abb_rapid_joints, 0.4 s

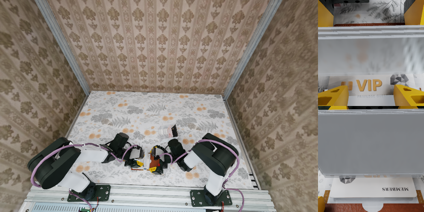R joints 39 103 21 47 -40 -26, 170 1 17, 0 90 -43, 100 0 0, 92. L joints -37 86 22 10 42 43, 171 57 22, -1 -80 -60, -100 2 0, 42. Camera -116 -40 837, 65 1 -76, 3 -100 1
T_ROB_R: MoveAbsJ [39.2,103.1,20.7,47.2,-40.4,-25.5], vmax, fine, tool0;
T_ROB_R: g_MoveTo 92.3;
T_ROB_L: MoveAbsJ [-37.4,86.2,22.4,10.2,41.6,42.8], vmax, fine, tool0;
T_ROB_L: g_MoveTo 41.8;

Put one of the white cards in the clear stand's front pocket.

T_ROB_R: MoveAbsJ [41.2,105.1,22.3,48.9,-38.9,-23.9], vmax, fine, tool0;
T_ROB_R: g_MoveTo 93.2;
T_ROB_L: MoveAbsJ [-37.3,86.1,22.5,8.7,41.7,43.0], vmax, fine, tool0;
T_ROB_L: g_MoveTo 41.1;
